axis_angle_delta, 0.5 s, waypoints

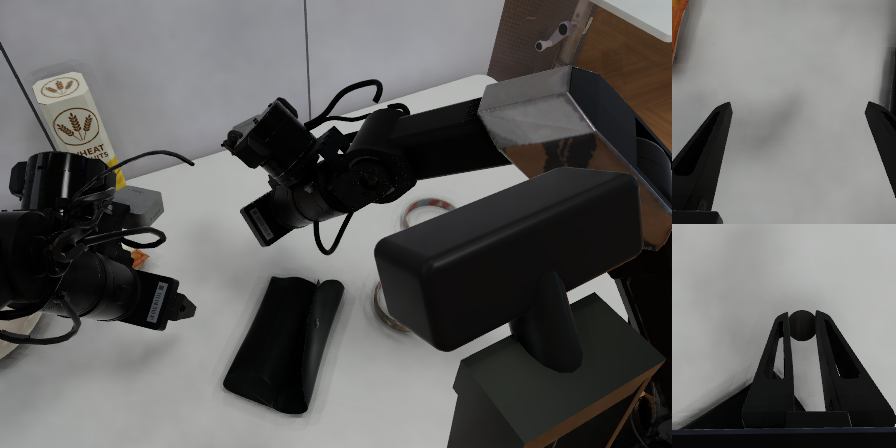R 414 -23 87, 65 21 -73, 29 -96 -1, 18. L 350 138 84, 35 -32 -88, -68 -74 0, 85. Camera -25 105 565, 60 -31 -74, -46 -89 0

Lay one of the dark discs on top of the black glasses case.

right position: -7.4 2.1 0.0; rotation: -0.36 0.92 -0.17 3.4; gripper: 1.4
left position: 0.4 0.7 0.0; rotation: -0.23 -0.10 0.97 0.2; gripper: 8.5
